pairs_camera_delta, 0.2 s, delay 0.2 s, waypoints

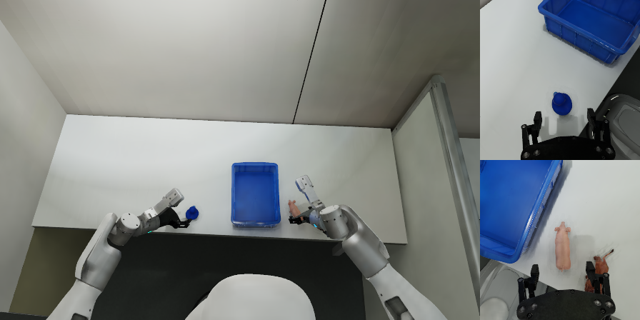R 221 192 1247, -20 5 98, 90 -39 20, 71. L -207 187 1236, 51 -6 86, 63 70 -32, 71. Camera 1297, 1 -45 -89

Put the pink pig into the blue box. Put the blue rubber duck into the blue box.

R: position x=+3 y=+5 z=+11 rotation rx=-4.8 ry=+1.9 rz=-1.4 | L: position x=-8 y=+8 z=+8 rotation rx=-2.6 ry=-1.2 rz=+1.2
